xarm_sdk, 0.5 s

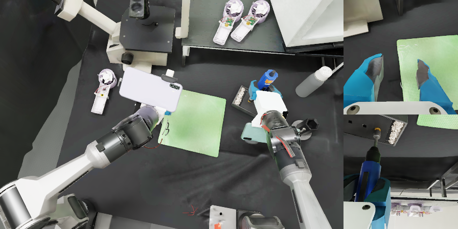R 435 -286 142, 74 -3 -67, 3 100 -2, 31. L 371 30 127, 60 -17 -78, -26 -97 1, 46. Camera 58 -14 881, 33 2 -94, 7 -100 0
right.set_servo_cartesian([435.5, -285.9, 142.3, -178.5, 47.8, 179.6])
right.set_gripper_position(210)
left.set_servo_cartesian([370.8, 30.2, 127.1, 178.9, -38.8, -14.3])
left.set_gripper_position(308)

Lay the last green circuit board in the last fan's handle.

right.set_servo_cartesian([435.5, -285.5, 142.3, -178.4, 47.8, 179.6])
right.set_gripper_position(0)
left.set_servo_cartesian([322.5, 86.4, 94.6, 180.1, -28.6, -12.9])
left.set_gripper_position(306)
